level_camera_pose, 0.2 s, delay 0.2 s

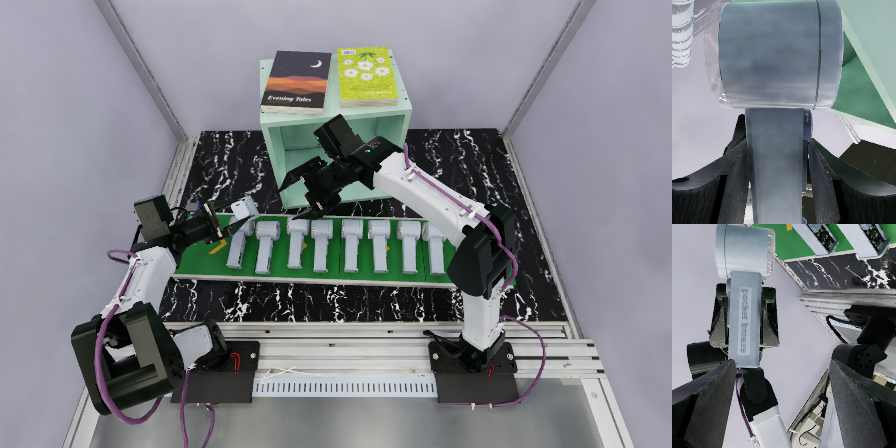R -112 602 411, -69 72 9, 51 57 -64, 64. L -228 640 418, 68 35 65, -39 -58 72, 38. Camera 853, -1 86 51, 100 1 0
R472651353431572509551557436064 L443660354568535565461442572038

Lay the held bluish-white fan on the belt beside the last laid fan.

R487654351439579510560553440064 L441662352568543560477435572000
